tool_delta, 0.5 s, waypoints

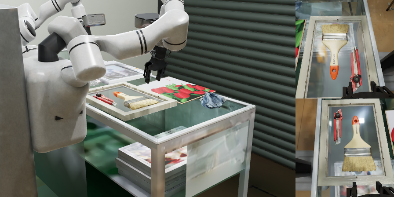R 19 362 1296, -20 95 25, 78 0 63, 46. L -219 386 1481, 27 90 -33, -78 0 -62, 47. Camera 494, 0 32 95, 100 0 0

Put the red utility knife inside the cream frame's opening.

R500500500500500500501 L479501449500500498501
